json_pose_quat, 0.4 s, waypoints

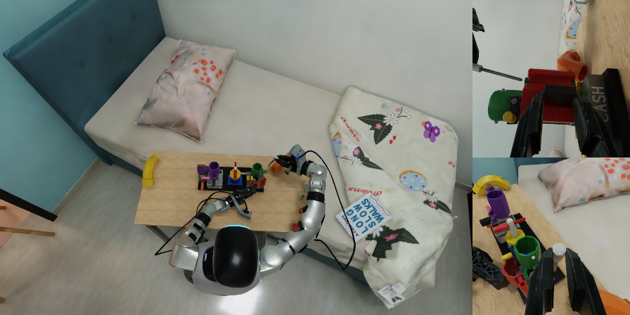R 402 -171 324, 49 81 -31, 86 -51 2, 12. L 325 -88 168, 53 -85 4, 1 -4 -100, 28. Camera -105 -14 1226, 48 1 -87, 6 -100 2
{"right": {"position": [0.402, -0.171, 0.324], "rotation": [0.285, -0.702, -0.405, -0.513], "gripper": 0.012}, "left": {"position": [0.325, -0.088, 0.168], "rotation": [0.196, -0.193, 0.666, -0.693], "gripper": 0.028}}

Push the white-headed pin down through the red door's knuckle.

{"right": {"position": [0.401, -0.170, 0.327], "rotation": [0.290, -0.697, -0.406, -0.516], "gripper": 0.000}, "left": {"position": [0.323, -0.099, 0.174], "rotation": [0.193, -0.186, 0.660, -0.702], "gripper": 0.000}}
